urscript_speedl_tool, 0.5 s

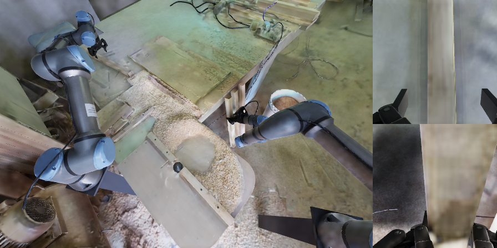R 238 1062 667, -56 61 55, 71 1 71, 39. L -758 665 1075, -28 94 20, 59 1 81, 87. Camera 716, -10 86 50, 99 11 0

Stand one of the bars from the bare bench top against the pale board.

speedl(in_tool([0.000, -0.001, 0.011, 0.00, 0.00, 0.00]), a=5) # right
rq_move(198) # right
speedl(in_tool([0.000, 0.000, 0.000, 0.00, 0.00, 0.00]), a=5) # left
rq_move(0) # left
